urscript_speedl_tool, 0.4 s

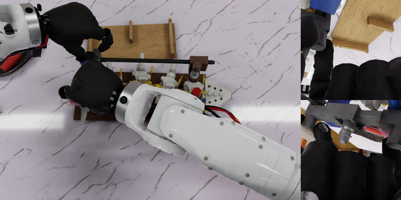R -156 577 226, -47 89 0, 62 32 -72, 21, tips -14 -128 206, -6 -152 199, -24 -125 103, -9 -127 94, 10 -120 89. L -132 573 333, 37 85 -37, 65 5 76, 10, tips 5 150 190, 4 160 183, -15 136 94, 0 135 82, 16 126 79. Camera 700, -2 93 36, 100 2 0

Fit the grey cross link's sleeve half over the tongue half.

speedl(in_tool([0.012, -0.010, 0.000, 0.00, 0.00, 0.00]), a=5) # right
rq_move(189) # right
set_thumb([0.000, 0.000, 0.000]) # right
set_index([0.000, 0.000, 0.000]) # right
set_middle([0.000, 0.000, 0.000]) # right
set_ring([0.000, 0.000, 0.000]) # right
set_little([0.000, 0.000, 0.000]) # right
speedl(in_tool([0.000, 0.000, 0.000, 0.00, 0.00, 0.00]), a=5) # left
rq_move(255) # left
set_thumb([0.000, 0.000, 0.000]) # left
set_index([0.000, 0.000, 0.000]) # left
set_middle([0.000, 0.000, 0.000]) # left
set_ring([0.000, 0.000, 0.000]) # left
set_little([0.000, 0.000, 0.000]) # left
